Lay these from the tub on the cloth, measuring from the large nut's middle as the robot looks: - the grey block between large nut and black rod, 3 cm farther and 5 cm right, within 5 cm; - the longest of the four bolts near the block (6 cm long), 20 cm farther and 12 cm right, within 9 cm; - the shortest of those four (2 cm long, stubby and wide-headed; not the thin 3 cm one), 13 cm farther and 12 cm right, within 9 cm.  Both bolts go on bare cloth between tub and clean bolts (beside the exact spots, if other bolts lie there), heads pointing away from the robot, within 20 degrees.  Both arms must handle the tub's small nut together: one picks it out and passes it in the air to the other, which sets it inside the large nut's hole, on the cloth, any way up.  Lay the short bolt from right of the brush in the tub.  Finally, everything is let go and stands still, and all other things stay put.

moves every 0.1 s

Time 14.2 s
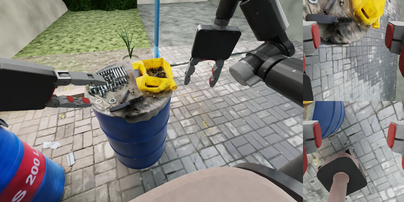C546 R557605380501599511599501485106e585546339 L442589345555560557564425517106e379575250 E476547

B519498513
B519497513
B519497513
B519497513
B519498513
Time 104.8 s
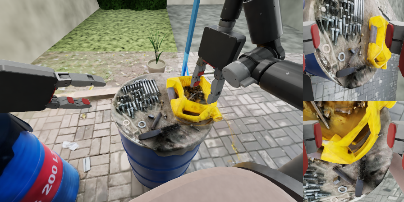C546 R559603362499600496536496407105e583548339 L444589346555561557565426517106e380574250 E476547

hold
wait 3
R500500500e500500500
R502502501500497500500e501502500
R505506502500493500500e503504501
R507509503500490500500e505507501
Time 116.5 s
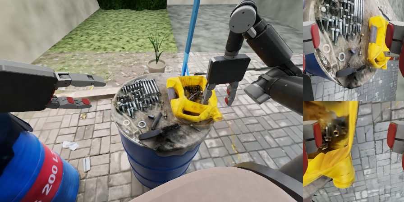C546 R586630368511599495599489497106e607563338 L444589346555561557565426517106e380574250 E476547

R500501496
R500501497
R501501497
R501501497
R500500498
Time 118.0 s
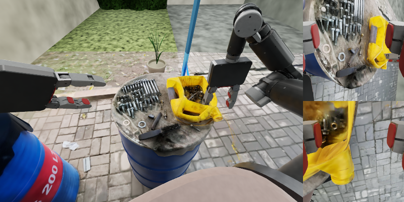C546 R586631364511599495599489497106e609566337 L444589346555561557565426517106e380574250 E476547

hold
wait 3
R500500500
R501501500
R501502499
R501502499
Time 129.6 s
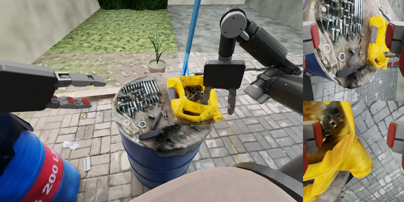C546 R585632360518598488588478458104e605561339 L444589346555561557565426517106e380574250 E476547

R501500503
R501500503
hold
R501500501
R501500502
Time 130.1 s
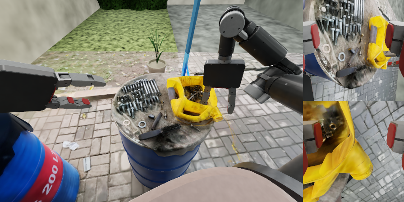C546 R585632361518598488588478458104e605561339 L444589346555561557565426517106e380574250 E476547

R501500502
R501500502
R502500502
R501500502
R501500502
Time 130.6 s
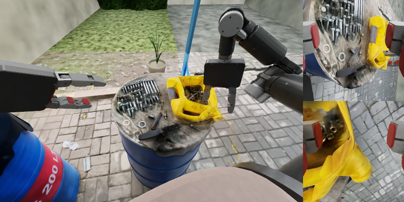C546 R586632362518598488588478458104e605561339 L444589346555561557565426517106e380574250 E476547

R501500502
R501500502
R501500502
hold
hold
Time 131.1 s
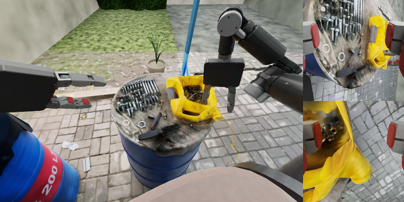C546 R586632363518598488588479458104e604560339 L444589346555561557565426517106e380574250 E476547

hold
B500500505
B500500505
hold
hold
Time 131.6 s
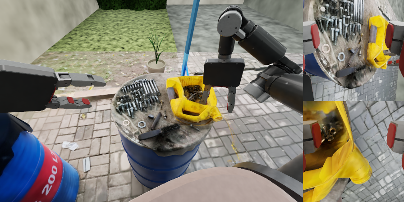C546 R586632363518598488588478458105e604560339 L444589346555561557565426517106e380574250 E476547

hold
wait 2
R499500504
R498500508
R498499512
R498500514
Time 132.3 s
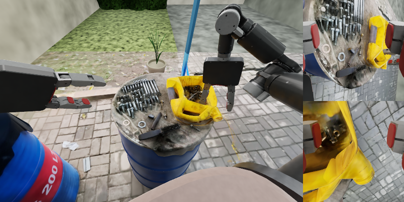C546 R585632366518598488588479458105e603559339 L444589346555561557565426517106e380574250 E476547

R500500500
R500500500500500500500
R505499499
R502499500
hold
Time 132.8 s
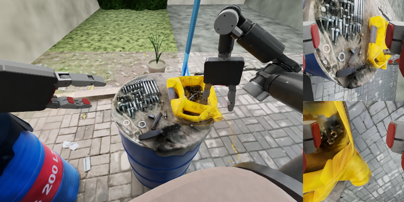C546 R587632364519597487588477459106e603559339 L444588346555561557565426517106e380574250 E476547

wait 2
R501497500499496501500
R502494500498493502500
R503493501496489503500
R503494501495485504500
R502498501496486504500
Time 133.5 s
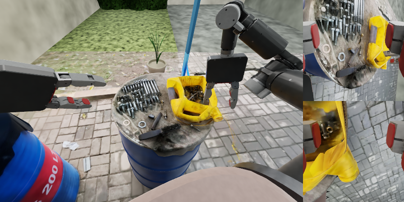C546 R588629365517597484596480478106e603556339 L444589346555561557565426517106e380574250 E476547

R502501501496488503500
R502501501497491502500
R501500501497491503500
R501501501496488504500
R501501501497491503500
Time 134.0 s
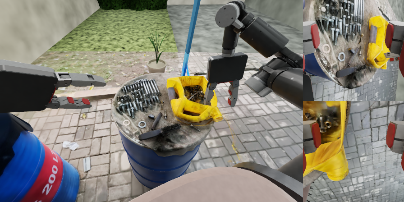C546 R589630365515597481599485499106e603554339 L444589346555561557565426517106e380574250 E476547

R500501501497491503500
R499501501497489503500
R500501500498491503500
R500501500499495502500
hold
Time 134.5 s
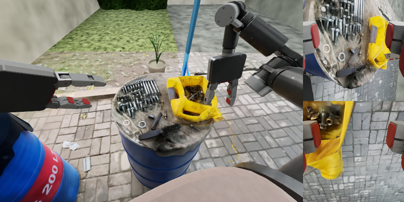C546 R589631366513597480598489514106e603554339 L444589346555561557565426517106e380574250 E476547

hold
hold
R500502500499498500500
R499505501499495500500
R499505501500496499500
R500504501500497499500
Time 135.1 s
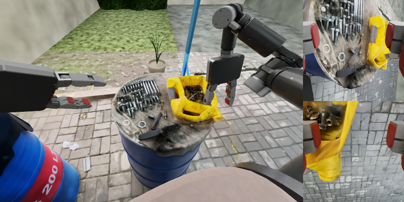C546 R589632366515597480598489519106e602554339 L444589346555561557565426517106e380574250 E476547

R499505501
R499503500
R500503499
R501503500
R500502500
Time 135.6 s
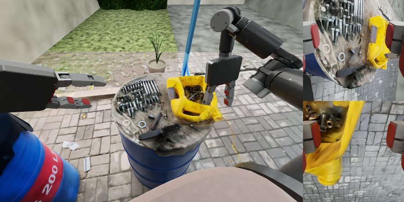C546 R588634366515597480597489520106e602556339 L444589346555561557565426517106e380574250 E476547

R500501501502500501500
R500501503503500501500
R500500503503501501500
R500500503503501501500
R500501503
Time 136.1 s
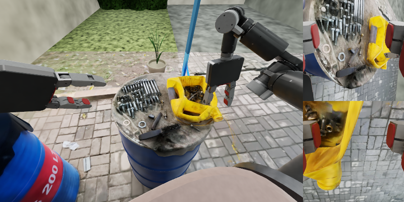C546 R588635367514598484598489519106e605557339 L444589346555561557565426517106e380574250 E476547

R500500502502501500500
R500500502
R500500502
R500500502501500500500
R500500502502500500500
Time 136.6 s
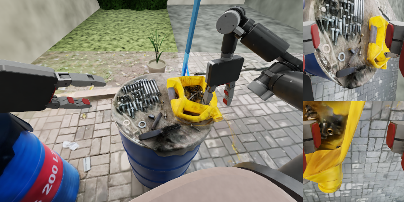C546 R588635369513598487598489518106e606558338 L444589346555561557565426517106e380574250 E476547

R499500502502501501500
R500500502
R500500503502500500500
R500500503
hold
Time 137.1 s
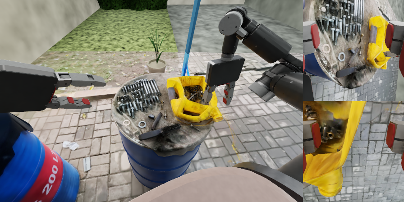C546 R588635370513599490598489517106e608559338 L444589346555561557565426517106e380574250 E476547

hold
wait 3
R500501504502503501500
R499502507504505501500
R499501509504504500500
R499500510503502500500
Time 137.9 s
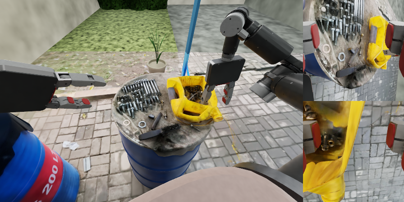C546 R588636373512599494599489511106e609559338 L444589346555561557565426517106e380574250 E476547

R499500507502502501500
R500500504502502501500
R500494500
R500489496
R500490497
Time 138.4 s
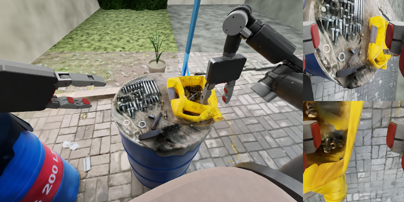C546 R587633374511599496599490509106e610559338 L444589346555561557565426517106e380574250 E476547

R504492496501502496500
R507492494502503493500
R507491493503502493500
R505493495502501495500
R503497497501500497500
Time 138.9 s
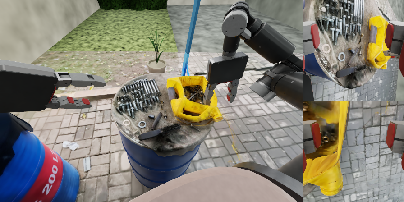C546 R590630371520598498598480504106e608558338 L444589346555561557565426517106e380574250 E476547

R503499498
R503499498501501498500
R502499498
R501499499500500498500
R502499499
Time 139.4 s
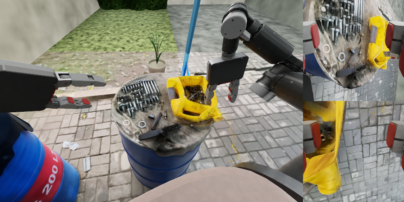C546 R591629370523597499597477504106e608558338 L444589346555561557565426517106e380574250 E476547

R502499498501501498500
R502499498
R501499499501500499500
R502499499500500498500
R502499498
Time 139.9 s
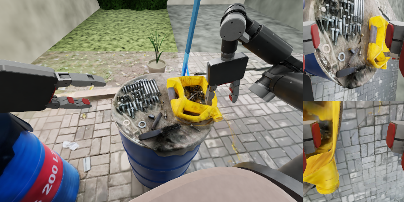C546 R592629369526597500597474502106e607558338 L444589346555561557565426517106e380574250 E476547

R501499498501501499500
R502499499501501498500
R502499499
hold
hold
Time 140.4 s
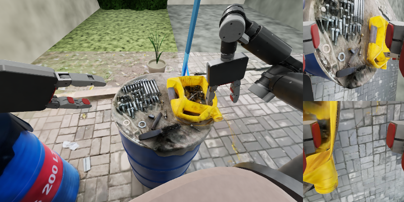C546 R593628369528596500596472502106e607558339 L444589346555561557565426517106e380574250 E476547

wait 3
R501502500
R501503500
R502503500
R502503501
R501503501
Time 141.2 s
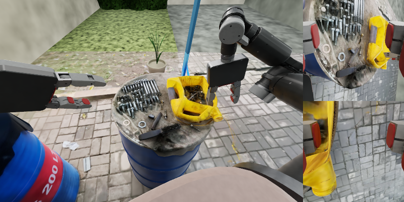C546 R594630369528596500596472501106e607559338 L444589346555561557565426517106e380574250 E476547

R501503500
R501502500
R501502500
R501502500
hold
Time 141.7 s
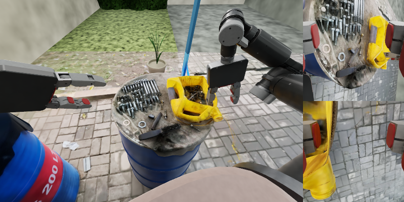C546 R594631369528596500596472501106e608560338 L444589346555561557565426517106e380574250 E476547

R501502500
R500502500
R500502500
R500502500
R501502500
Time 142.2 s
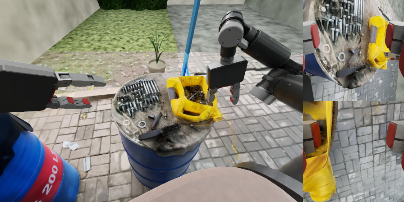C546 R594632369528596500596472501106e608561338 L444589346555561557565426517106e380574250 E476547

R501502500
R501502500
hold
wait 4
R499501500
R499502501
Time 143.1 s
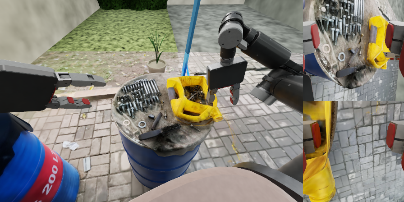C546 R595633369528596500596472501106e609561338 L444589346555561557565426517106e380574250 E476547

R499502501
R500501500
R500501500
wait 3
R499500500
R499501500
R499502500
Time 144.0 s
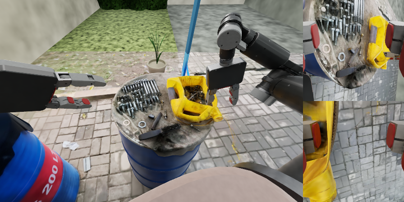C546 R594634369528596500596472502106e608562338 L444589346555561557565426517106e380574250 E476547

hold
hold
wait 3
R500501499
hold
R500499500
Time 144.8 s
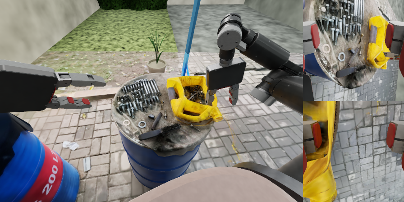C546 R594634369528596500596472502105e608562338 L444589346555561557565426517106e380574250 E476547

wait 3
R500499502
R501499505
R501499508
R500500510
R500500510
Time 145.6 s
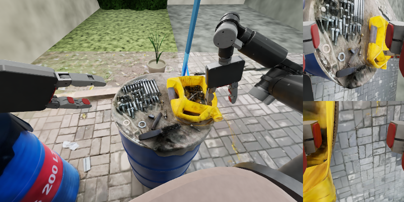C546 R595634372528596500596472502105e607561338 L444589346555561557565426517106e380574250 E476547

R500499510
R498500510
R495500510
R493499508
R492499506
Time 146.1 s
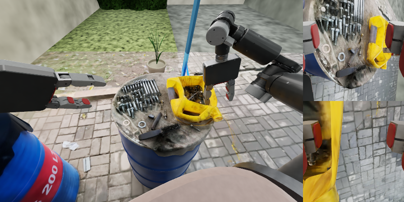C546 R593634377528596500596472502105e603559339 L444589346555561557565426517106e380574250 E476547

R491500505
R491500504
R495495502
R498491501
R496489500
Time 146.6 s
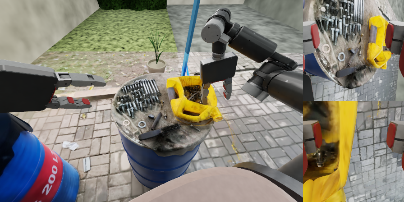C546 R589632379528596500596472501105e599557340 L444589346555561557565426517106e380574250 E476547

R493488499
R492487499
R492487499
R492488499
R495493500
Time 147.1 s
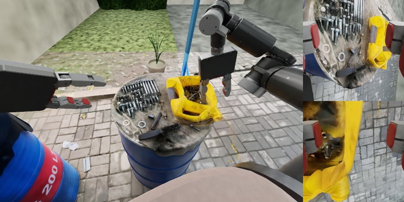C546 R586627379528596500596472502105e595553340 L444589346555561557565426517106e380574250 E476547

R498497500
hold
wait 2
R498494500500500500474
R496489500500499501474
R495486500500498501509
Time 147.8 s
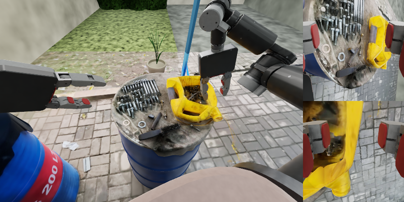C546 R585623378527596500596473502081e594551340 L444589346555561557565426517106e380574250 E476547

R496486500499498501500
R497489500
R493492501499498502460
R489493501499496503460
R488492501499496503494
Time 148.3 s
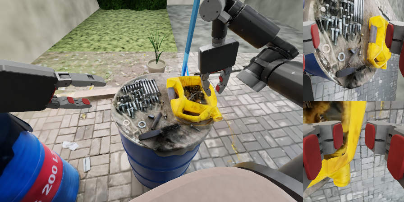C546 R582618378525597499597475508037e592546340 L444589346555561557565426517106e380574250 E476547

R488492501499496503492
R492495501499497502500
R491499502499496502483
R488502502499495503479
R486503502498494504500
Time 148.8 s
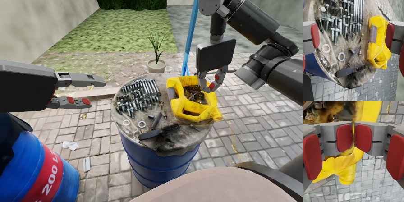C546 R576617379520598499597481516008e590544339 L444589346555561557565426517106e380574250 E476547

R486503503498494504505
R491501502499497503500
R495506501499497503500
R496511501499495503500
R496513501499495503500
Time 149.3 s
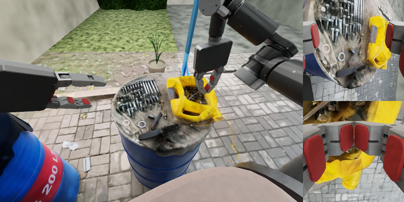C546 R572621380514599499596487525010e590545339 L444589346555561557565426517106e380574250 E476547

R496512501499496503500
R497510501499496502500
R498509501499497502500
R498506501499498502500
R499506500
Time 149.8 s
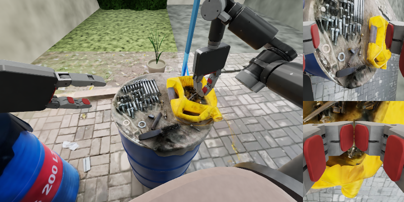C546 R570625381510599498595491531010e592548340 L444589346555561557565426517106e380574250 E476547

R500507500500499501500
R500507500
R500506500500499500500
R500505500
R500505500500499501500
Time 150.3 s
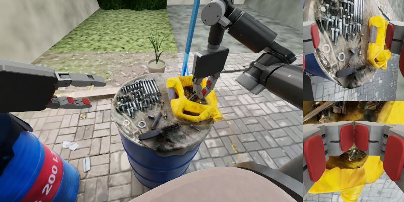C546 R570629381509600498594492532010e594551340 L444589346555561557565426517106e380574250 E476547

R500505500
R501504500
R500503500
R500503500
R500503500500499500500
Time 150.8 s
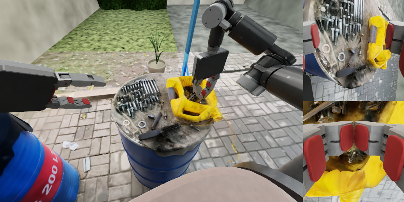C546 R570631381508600498594493533010e595553340 L444589346555561557565426517106e380574250 E476547

R500502500
R500502500
R500502500
R500502500499499501500
R500502500
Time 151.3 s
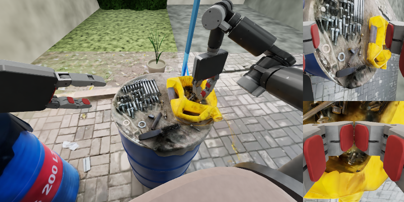C546 R570632381508600497594494534010e595553340 L444589346555561557565426517106e380574250 E476547

R500502500
R500502500
R500502500
R500502500e505497500
R500502500e505497500
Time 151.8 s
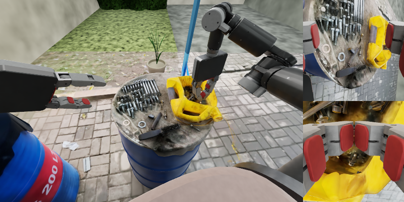C546 R570634381507600497594494534010e596553340 L444589346555561557565426517106e380574250 E476547

R501502500
hold
hold
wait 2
R500502501500499500523
R499504502500499500523
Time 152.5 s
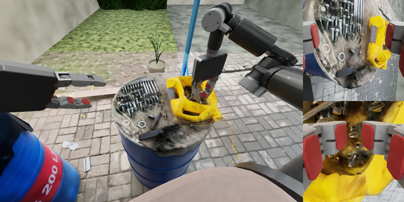C546 R570634381507600497594494535029e596553340 L444589346555561557565426517106e380574250 E476547

R499504501500500500508
R500504500
R500504500
R500503500
R501503500
